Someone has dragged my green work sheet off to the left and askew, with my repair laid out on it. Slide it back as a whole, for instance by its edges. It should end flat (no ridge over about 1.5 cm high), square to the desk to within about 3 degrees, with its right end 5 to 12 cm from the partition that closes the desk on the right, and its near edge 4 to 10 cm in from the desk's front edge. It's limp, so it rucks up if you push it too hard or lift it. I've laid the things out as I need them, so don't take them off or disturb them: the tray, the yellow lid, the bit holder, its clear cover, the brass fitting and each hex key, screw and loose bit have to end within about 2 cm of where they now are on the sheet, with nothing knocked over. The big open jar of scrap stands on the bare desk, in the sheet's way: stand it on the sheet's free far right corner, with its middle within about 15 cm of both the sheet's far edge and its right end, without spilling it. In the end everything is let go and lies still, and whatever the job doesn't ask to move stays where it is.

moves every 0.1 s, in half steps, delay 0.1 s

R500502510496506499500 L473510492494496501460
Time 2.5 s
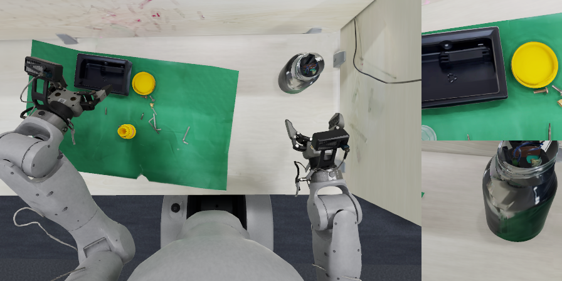C593 R559660267488525596599498513121e572637128 L415654290523560576596497473121e428650175

R503504523494510501500 L446520484490490500460
R497496518498506502500 L455514489492492501460
R499498518498508502500 L457516488492494499460e457490488
R501502522494512501500 L444520485490492499460e446486484
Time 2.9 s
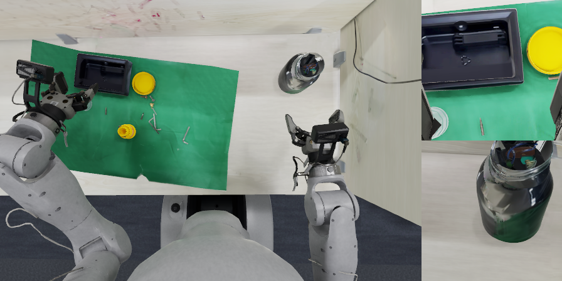C593 R560660270493528596600498508121e570640131 L407656288520564574597496477070e424650175

R500500528494512501500 L433528478486490502473
R499500530494512501500 L435526478486490502489
R501502533494514501500 L432524480488488502500
R499500534493514503500 L430524481488488500500e447480486
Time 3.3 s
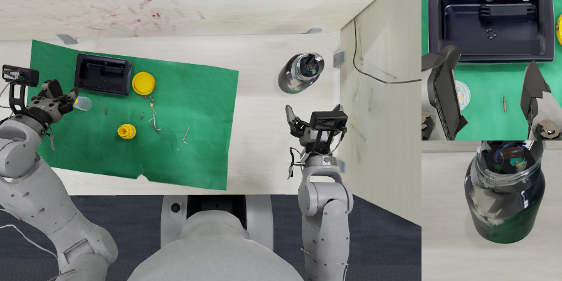C593 R561661275502534594600498498121e566644137 L394661284514571569599495485037e416647173

R496498524496508501500 L453516487492492499500e446478482
R498498524496510501500 L454520483490494502500
R502504529492514501500 L446524482486492500500
R499500534491514503500 L432526480486490500500
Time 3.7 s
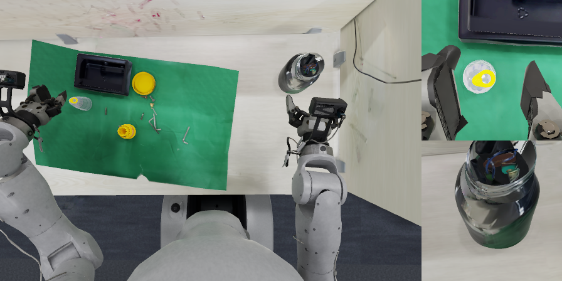C593 R561662280510539592599499490121e561649144 L383665281510576564599494491037e408644171

R496496524496508501500 L453514489492492501500e459476490
R497498522498508502500 L455514487492492501500e454472485
R500504524494512501500 L442524479488492502500
R500502528494512501500 L433528476486490500500
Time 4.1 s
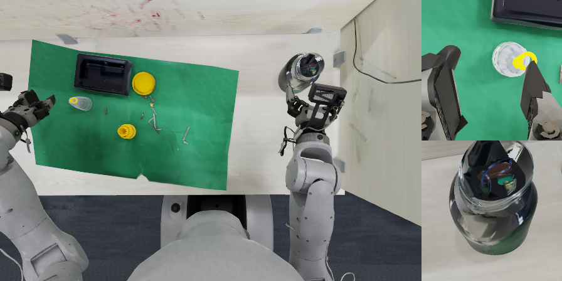C593 R562663285517543589598499481121e557652152 L372669278506580559600494498037e400640171

R497498520498506502500 L456516485490492499500
R498498516498506502500 L455514489492492501500e464474497
R502502516494508501500 L444522485488490500500e458466498
R499500522496508501500 L431530475484490502500
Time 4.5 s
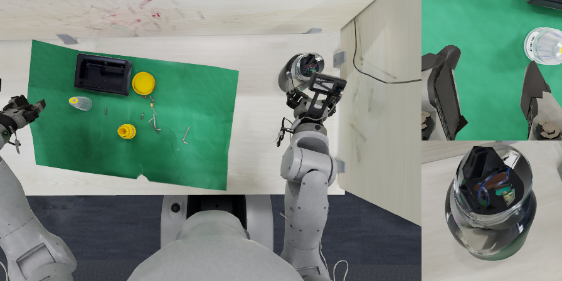C593 R562663289523546586597498475121e554654159 L361673276502585553600494505037e395636171

R498498516 L458520484490492500500
R496500512498504500500 L457518488490492500500
R500502510496506499500 L446528484486488500500e469472516
R498500514496506501500 L434532480484486502500e465466519
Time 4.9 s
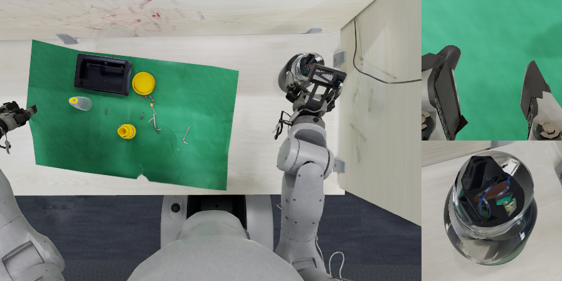C593 R562663292526548584596498471121e552654163 L351678272498589545599495513037e390632173

R499500510 L459520488490492502500
R497500506 L463524490494496499500
L453536489496498499500
L446542484494494501500
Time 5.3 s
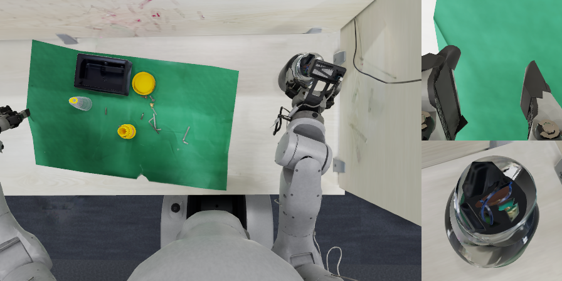C593 R562663293528549582595498469121e551655166 L341684269496592539598497518037e386628177

L463530488496496499500
L475528492496498499500
L477530494
L481528495496496499500
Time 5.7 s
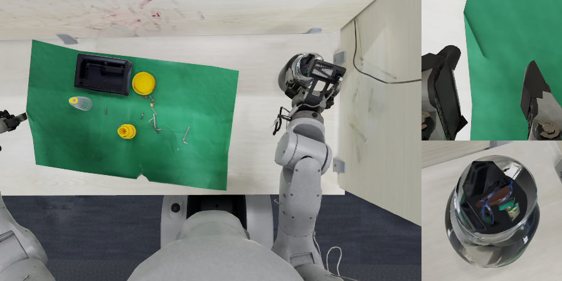C593 R562664293528549582595498469121e551655166 L333691267495593536598498520037e384626180

L482522495
L486516498
L488514496498498502500
L490512497
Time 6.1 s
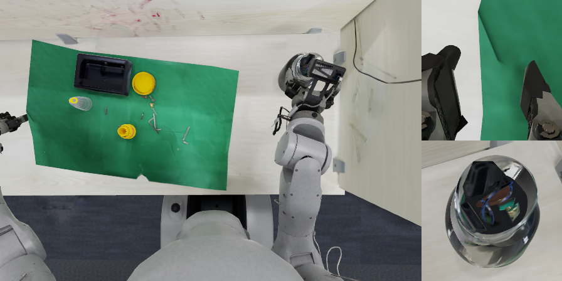C593 R562664293528549582595498469121e551655166 L330695266494594534597498522037e384625183

L492510499
L492510499
L492510499498498500500
L494508499
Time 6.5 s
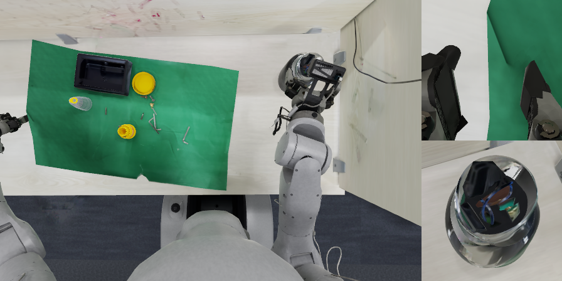C593 R562664293528549582595498469121e551655166 L329698266494594533597498523037e384625185

L496504501
hold
hold
hold
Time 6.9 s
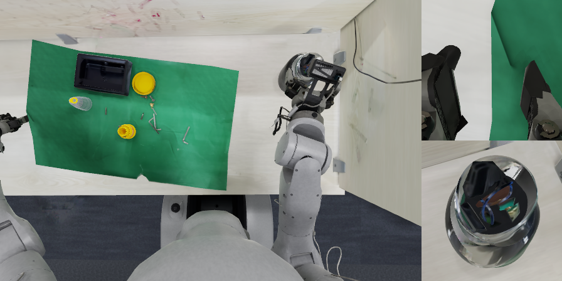C593 R562664293528549582595498469121e551655166 L328699266494594533597498524037e384625186

hold
R502502502
R503504507 L498502500
R503508509 L498504500
R503508509 L498506500
R503508509 L500506502
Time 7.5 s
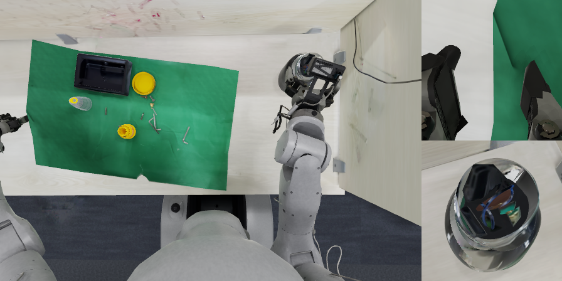C593 R562664294528549582595498469121e551655167 L328699266493594533597498524037e384625187

R505506509 L500506500
R505508509 L500504500
R505508509 L500506500
R505508509 L500506502
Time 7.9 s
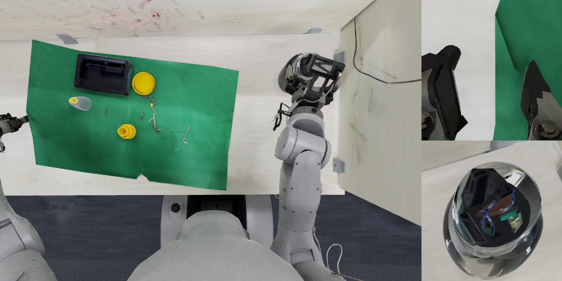C593 R563666296528549582595498469121e551655169 L327700266493594533597499524037e384625187

R504508511 L500506502
R503508509 L500506502
R503508509 L500506500
R505508509 L500506500
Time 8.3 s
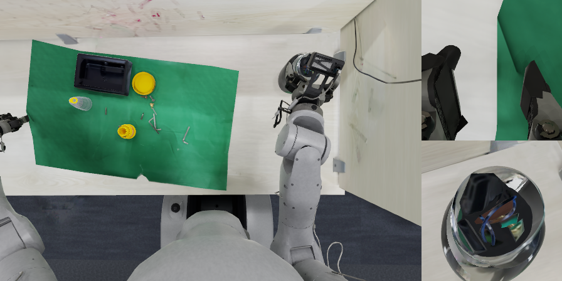C593 R563667298528549582595498469121e551655170 L327701266493594533597499524037e384624188

R505508509 L500506500
R505506509 L500506502
R505506509 L500506502
R504508511 L502508500
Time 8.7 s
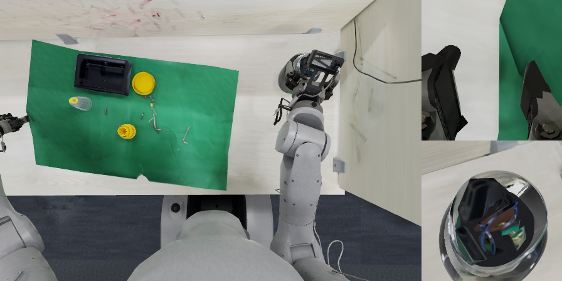C593 R564669300528549582595498469121e551655171 L326702266493594533597499524037e384624189

R503508509 L502512500
R503508509 L502514500
R505508509 L502512500
R505508509 L502510500
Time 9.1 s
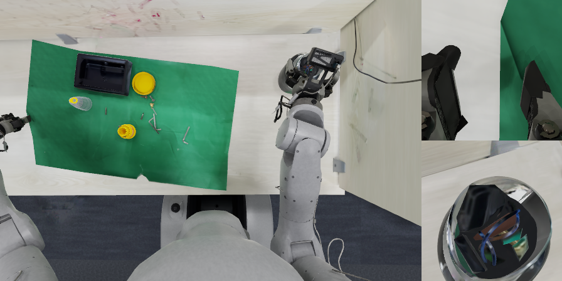C593 R564670302528549582595498469121e551655173 L326704266493594533597499524037e385624190

R505508509 L504512501
R503504507 L504512501
L502512500
L502512500
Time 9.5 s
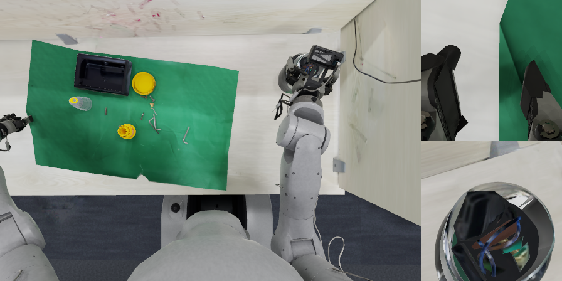C593 R565671303528549582595498469121e551655174 L326705266493594533597499524037e385624191

L502512500
L502512500
L500500500
L500500500
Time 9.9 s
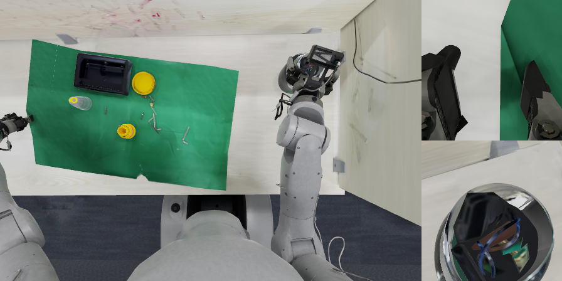C593 R565671303528549582595498469121e551655174 L326707267493594534597499524037e385624193

hold
hold
hold
hold
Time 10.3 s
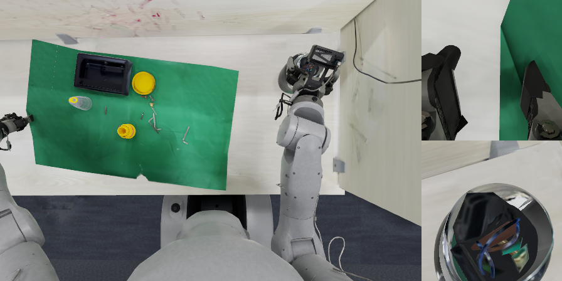C593 R565671303528549582595498469121e551655174 L326707267493594533597498524037e385624193

R500500500500500500460 L500502500502500500463
R500500500500500500460 L500502500502500500463
R500500500500500500460 L501502496500500500477
R500500500500500500460 L500500498500500500491
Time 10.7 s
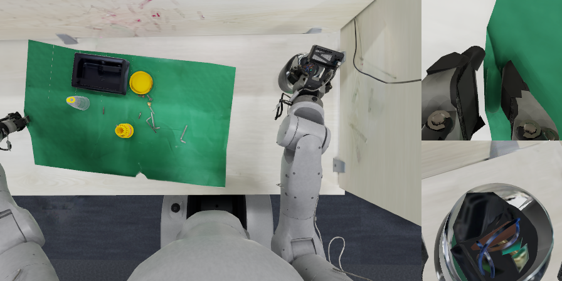C593 R565671303528549582595498469084e551655174 L326707267493594534597499523010e385624193

R500500500500500500460 L500500500500500500491
R500500500500500500460 L500500500500500500491
R500500500500500500460
R500500500500500500460
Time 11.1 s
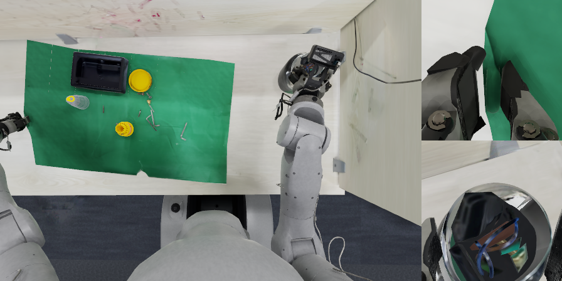C593 R565671303528549582595498469071e552655174 L326707267493594534597499523009e385624193

R500494500
R500488500
R500480500 L500498500
R500476502
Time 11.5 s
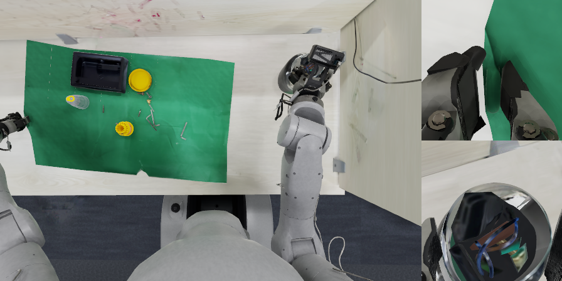C593 R565671303528551582595498469071e552655174 L326707267493594534597499523009e385624193

R499472504
R499476504 L500498500
R499476504
R500478502 L500498500
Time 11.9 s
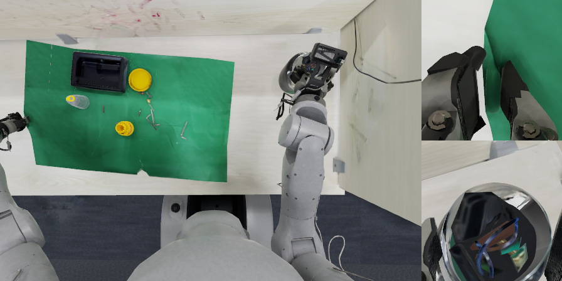C593 R565668303528551582595498469071e551655175 L326707267493594534597499523009e385624193

R499478504 L500498500
R501482504
R499486504
R500490502
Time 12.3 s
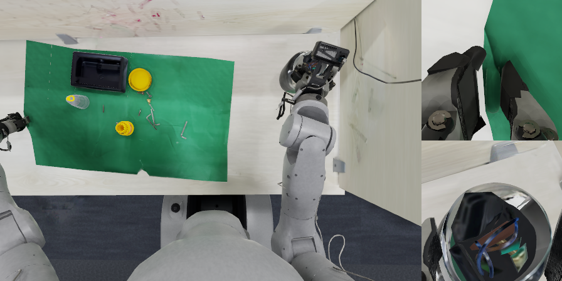C593 R565666303528550582595498469071e551655176 L326706266493594533597499523009e385624192

R500492502
R502492502
R502490502
R500492502
R500496502
hold
